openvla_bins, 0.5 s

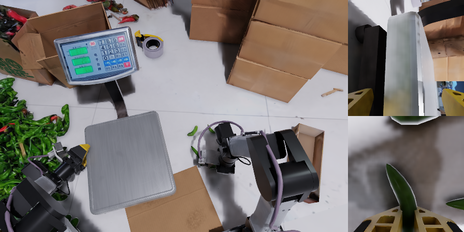R 196 202 881, 3 47 88, 15 -88 46, 9. L -340 136 852, 55 -63 55, 28 -49 -83, 68. Camera 896, -2 -45 -89

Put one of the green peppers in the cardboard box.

128 119 107 126 128 128 16 128 128 128 128 128 128 184
